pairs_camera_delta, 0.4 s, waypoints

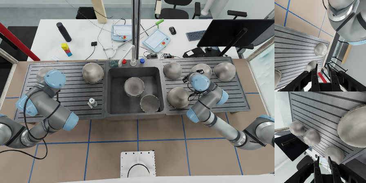R 377 -119 950, 21 -25 94, -84 45 31, 35. L -538 9 775, -67 20 72, -72 6 -69, 35. Camera 1186, 2 -37 -93

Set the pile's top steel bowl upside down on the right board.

R: position x=-106 y=+20 z=+55 rotation rx=+2.8 ry=-13.4 rz=+28.1 grip=+1 | L: position x=+0 y=+0 z=+0 grip=+1
